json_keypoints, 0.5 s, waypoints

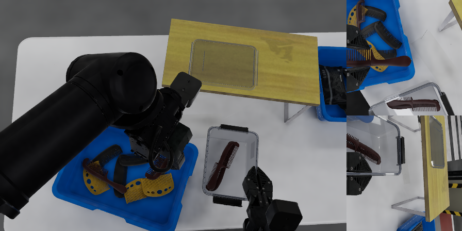R 406 -19 128, 81 -8 -57, -13 -99 -5, 4. L 431 205 185, -7 2 -100, -51 -86 2, 32. Camera 294 210 869, 33 -4 -94, 0 -100 4
{"right": {"points": [308.1, -9.2, 197.0, 407.4, -6.7, 128.6, 404.3, -30.7, 127.5]}, "left": {"points": [439.5, 202.3, 304.5, 417.8, 182.7, 185.2, 444.5, 227.3, 184.4]}}

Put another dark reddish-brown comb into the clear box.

{"right": {"points": [308.0, -9.1, 196.9, 407.2, -8.8, 128.6, 404.6, -28.6, 127.7]}, "left": {"points": [440.1, 53.0, 305.7, 417.1, 42.9, 186.8, 434.3, 77.2, 186.7]}}
